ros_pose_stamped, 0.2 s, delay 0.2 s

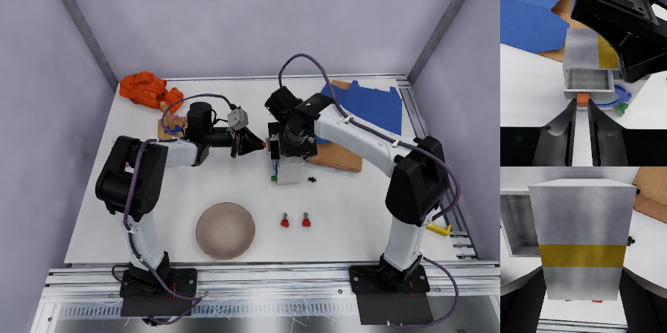R 318 -60 124, 35 3 -94, 8 -100 0, 70. L 365 26 126, 9 -98 -15, -100 -9 0, 12. Camera -137 47 855, 50 1 -86, -1 -100 -2
right_pose: {position: {x: 0.3179, y: -0.0596, z: 0.1236}, orientation: {x: -0.983, y: -0.041, z: -0.177, w: 0.007}}
right_gripper: {position: 0.0699}
left_pose: {position: {x: 0.3647, y: 0.0255, z: 0.1256}, orientation: {x: 0.561, y: -0.508, z: 0.482, w: 0.441}}
left_gripper: {position: 0.0119}

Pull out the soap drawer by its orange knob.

right_pose: {position: {x: 0.3153, y: -0.0599, z: 0.1217}, orientation: {x: -0.984, y: -0.042, z: -0.171, w: 0.005}}
right_gripper: {position: 0.0281}
left_pose: {position: {x: 0.3613, y: 0.0312, z: 0.1256}, orientation: {x: 0.561, y: -0.508, z: 0.481, w: 0.441}}
left_gripper: {position: 0.0000}
